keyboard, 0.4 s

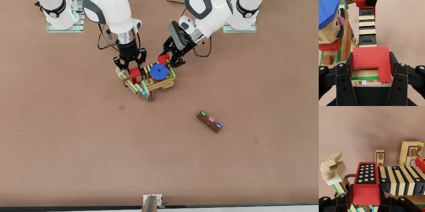R -99 842 452, 11 96 -24, 93 -1 35, 45. L 31 853 501, -66 70 -25, -34 2 94, 57. Camera 1050, 1 95 32, 100 -2 0

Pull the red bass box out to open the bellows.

R> d3 r2 s4 q1 x41 L> a4 w4 e1 j1 x41
